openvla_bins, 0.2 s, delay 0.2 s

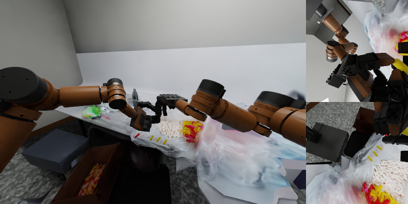R 47 80 680, -31 89 32, -40 18 -90, 28, tips -93 -76 146, -107 -124 140, -63 -118 142, -37 -90 43, -19 -109 34. L 42 87 691, 98 -18 -12, 21 89 40, 22, tips -97 80 143, -87 102 144, -60 115 140, -37 90 42, -19 109 34. Base. Camera 570, 0 -93 -38

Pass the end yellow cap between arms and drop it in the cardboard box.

128 128 128 128 128 128 45 127 128 128 128 128 128 128 128 128 128 128 128 128 128 128 128 128 128 128 128 128 17 128 128 128 128 128 128 128 128 129 128 128 128 128 128 128 128 128 128
